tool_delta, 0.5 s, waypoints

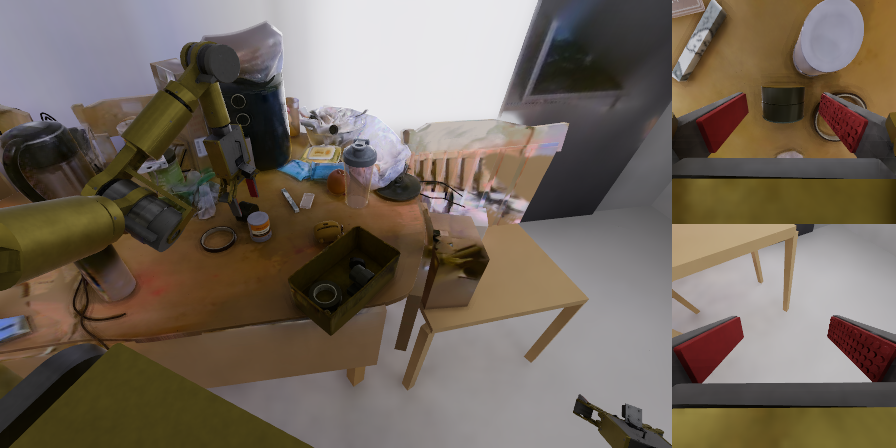R 621 813 271, 33 69 64, 91 -4 -42, 83. L -234 520 660, 9 99 -4, -33 0 -95, 76. Base. Head 24 42. Camera 578, 0 66 75, 100 0 0

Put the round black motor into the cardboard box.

R500500500 L496501532500500500499 B500500500 E500500
